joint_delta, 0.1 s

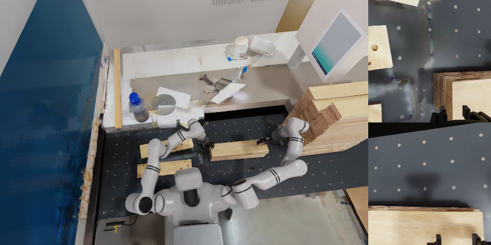R joints 24 48 -88 -48 -90 -100 159, 312 -499 149, 14 19 -97, 0 -98 -19, 51. L joints -105 -107 109 48 101 90 -246, 316 -151 149, -1 -29 -96, -2 -96 29, 32. Camera -109 29 1288, 49 -3 -87, -11 -99 -2

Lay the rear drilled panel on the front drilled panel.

R491511507395510505590498 L576542505603500526475499
